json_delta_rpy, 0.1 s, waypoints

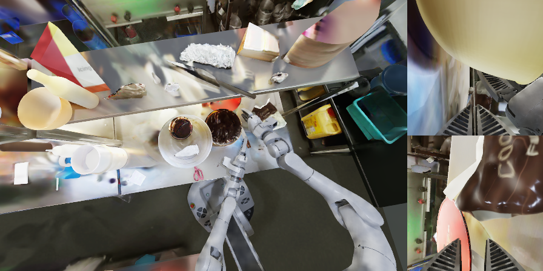R 590 -428 73, 75 -10 -66, -65 8 -76, 33. L 440 -354 64, 66 -75 -10, 13 -2 99, 3. Camera 483 -86 920, 12 -6 -99, -50 -87 -1

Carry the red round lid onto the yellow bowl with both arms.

{"right": {"position": {"x": 20.0, "y": 0.5, "z": -0.4}, "rotation": {"roll": 0.2, "pitch": -0.5, "yaw": 0.3}, "grip": 0.29}, "left": {"position": {"x": 0.8, "y": -0.2, "z": -0.1}, "rotation": {"roll": 0.0, "pitch": 0.2, "yaw": 0.0}, "grip": 0.00}}
